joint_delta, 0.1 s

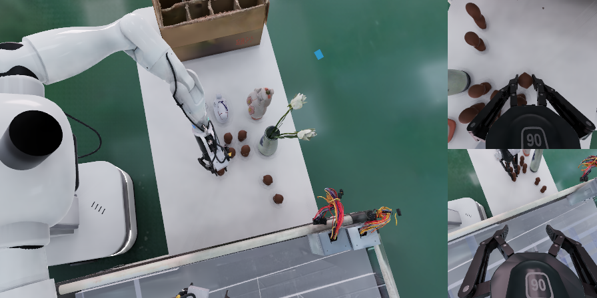R joints 136 -8 -88 73 -65 -93 12, 342 -353 339, 27 44 -85, 94 -32 13, 95. L joints -89 60 94 -68 93 38 -53, 425 20 56, 16 -47 -87, -94 -33 0, 36. Camera 404 -215 1333, 4 24 -97, 99 -15 0

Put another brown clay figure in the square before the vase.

R500500500500500500500499 L512498496511493491517464
